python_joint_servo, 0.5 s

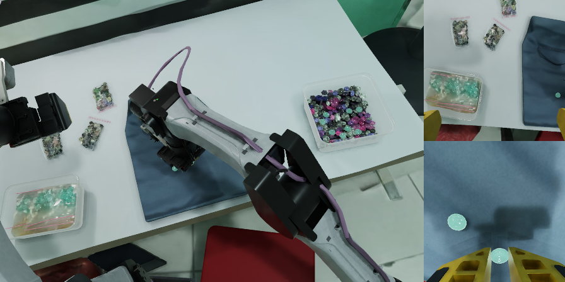R joints 52 140 127 -75 0 0, 293 153 48, 2 3 -100, 80 -61 0, 13. L joints 34 77 98 -84 5 10, 239 372 304, 43 19 -88, 38 -92 -1, 94. Camera 3 -3 725, 45 14 -88, 6 -99 -12
right.servo_j([0.914, 2.443, 2.216, -1.310, -0.001, -0.003])
right.gripper.move(0.013)
left.servo_j([0.591, 1.342, 1.712, -1.459, 0.090, 0.180])
left.gripper.move(0.094)

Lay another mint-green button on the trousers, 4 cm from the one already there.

right.servo_j([0.917, 2.442, 2.193, -1.277, 0.005, 0.005])
right.gripper.move(0.009)
